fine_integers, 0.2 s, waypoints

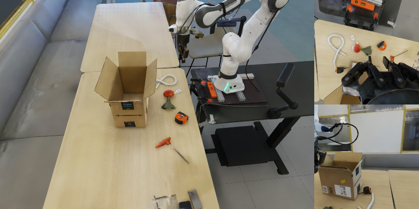R 362 87 383, -4 13 -99, -19 97 14, 41. Camera 578 1097 1104, -4 -67 -74, -100 6 0
36169,8720,38311,2977,-30926,-2118,4145

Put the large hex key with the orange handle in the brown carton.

36189,9923,37928,2778,-31292,-2241,4182
